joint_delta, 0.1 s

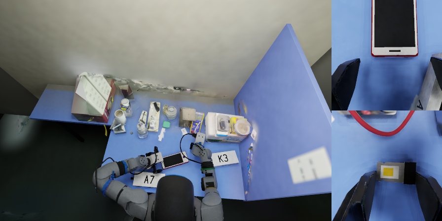R joints -40 -9 2 18 66 61 -59, 348 -141 12, 46 -12 -88, -24 -97 0, 43. L joints -57 80 -80 -30 -59 28 -9, 217 81 54, 22 -58 -79, -93 -36 0, 81. Camera 6 42 1026, 50 2 -87, 8 -100 2

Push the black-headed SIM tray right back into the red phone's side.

R529502497453517520481496 L500500500500500500500501
